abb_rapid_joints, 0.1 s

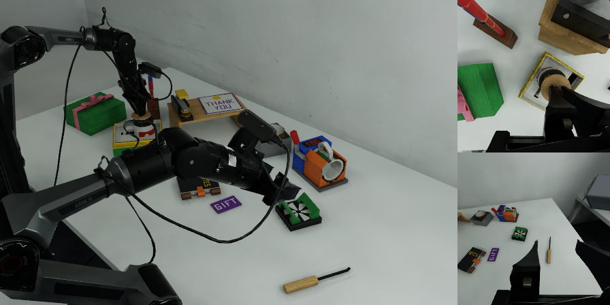R joints -13 42 -42 -2 38 2, 243 -359 265, 80 -20 -56, -23 -97 1, 72. L joints -2 104 -83 -1 64 2, 391 279 117, 14 -2 -99, -7 -100 1, 15. Camera -274 -748 738, 60 59 -54, 70 -71 -1
T_ROB_R: MoveAbsJ [-13.4,42.3,-42.2,-1.6,37.6,1.7], vmax, fine, tool0;
T_ROB_R: g_MoveTo 71.7;
T_ROB_L: MoveAbsJ [-2.0,103.9,-83.2,-1.4,64.2,1.9], vmax, fine, tool0;
T_ROB_L: g_MoveTo 14.5;

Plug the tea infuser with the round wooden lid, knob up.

T_ROB_R: g_MoveTo 72.9;
T_ROB_L: MoveAbsJ [-2.0,104.2,-81.9,-1.4,61.3,1.6], vmax, fine, tool0;
T_ROB_L: g_MoveTo 8.6;
